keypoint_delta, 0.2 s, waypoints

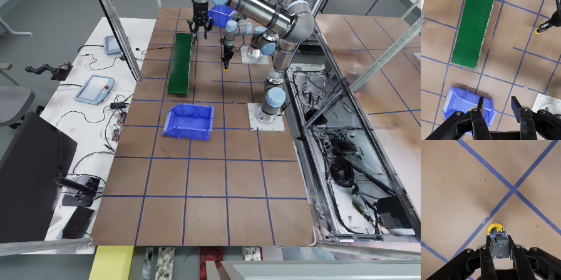R 177 951 1281, 1 100 0, 75 -1 66, 30. L -32 553 957, 0 100 0, 95 0 31, 50. Camera 1019, 3 88 48, 100 -4 0

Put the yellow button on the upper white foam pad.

R500471500521499518476500479 L500500500504500502495500499
